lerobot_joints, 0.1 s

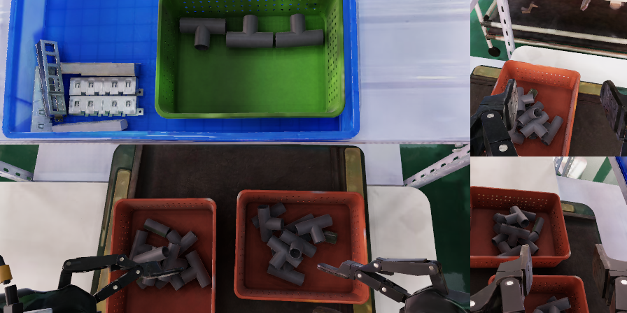R joints 80 -38 -36 76 -63 -80 10, 428 -58 436, 20 84 -51, 96 -6 28, 42. L joints -83 31 36 -72 57 87 -25, 406 102 457, 22 -86 -47, -97 -24 -1, 61. Camera 455 18 896, 26 8 -96, 6 -100 -6
{"right_j1.pos": 79.9, "right_j2.pos": -37.7, "right_j3.pos": -36.1, "right_j4.pos": 75.7, "right_j5.pos": -62.6, "right_j6.pos": -80.1, "right_j7.pos": 10.3, "right_grip.pos": 44, "left_j1.pos": -82.7, "left_j2.pos": 31.3, "left_j3.pos": 35.6, "left_j4.pos": -71.6, "left_j5.pos": 56.6, "left_j6.pos": 87.0, "left_j7.pos": -24.8, "left_grip.pos": 65}

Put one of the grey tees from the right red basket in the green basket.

{"right_j1.pos": 83.3, "right_j2.pos": -39.7, "right_j3.pos": -39.7, "right_j4.pos": 76.7, "right_j5.pos": -69.4, "right_j6.pos": -79.7, "right_j7.pos": 11.9, "right_grip.pos": 43, "left_j1.pos": -88.7, "left_j2.pos": 32.3, "left_j3.pos": 42.3, "left_j4.pos": -71.6, "left_j5.pos": 60.7, "left_j6.pos": 87.0, "left_j7.pos": -28.9, "left_grip.pos": 64}
